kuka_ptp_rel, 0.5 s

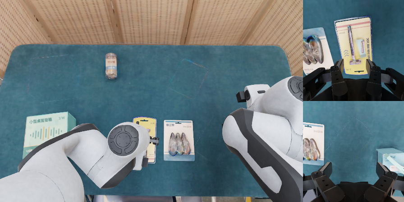R joints -3 -6 -3 -146 0 140 -61, 445 -300 180, 0 0 -100, 17 -98 0, 85. L joints -42 3 15 -156 11 172 101, 399 38 101, 21 -6 -97, 7 100 -5, 45. Camera 245 -13 876, 37 3 -93, 9 -100 0

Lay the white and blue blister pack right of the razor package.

R: GRIP(85.0)
L: PTP_REL {A1 1.06, A2 -0.47, A3 -1.07, A4 -0.09, A5 -0.35, A6 -0.37, A7 0.38}
L: GRIP(44.9)
